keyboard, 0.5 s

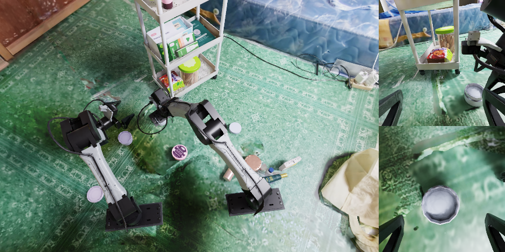R -168 986 595, -32 88 36, 77 2 64, 98. L -332 889 574, 67 10 73, 72 12 -68, 97. Camera 1070, -2 88 47, 100 2 0

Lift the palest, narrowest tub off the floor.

R> a14 f16 w10 i2 q1 j2
